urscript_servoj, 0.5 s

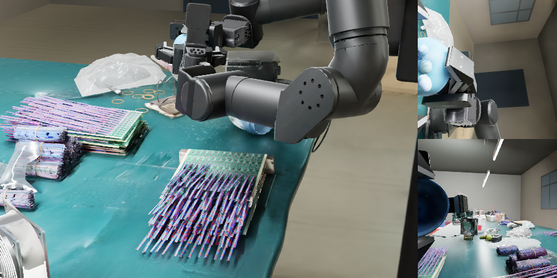R joints -11 -39 29 -92 -111 57 20, 345 -37 214, 14 99 0, 1 0 -100, 72. L joints 10 19 -26 -105 5 -10 -38, 342 -49 215, 38 -92 0, -92 -38 -10, 107. Camera -139 1218 561, 30 -87 -38, -94 -33 0
servoj([-0.1894, -0.6824, 0.5055, -1.5977, -1.9420, 0.9872, 0.3481]) # right
rq_move(83) # right
servoj([0.1698, 0.3333, -0.4474, -1.8342, 0.0933, -0.1696, -0.6598]) # left
rq_move(0) # left

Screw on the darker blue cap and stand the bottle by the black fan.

rq_move(180) # right
servoj([0.1614, 0.3409, -0.4547, -1.8276, 0.0995, -0.1729, -0.6579]) # left
rq_move(119) # left
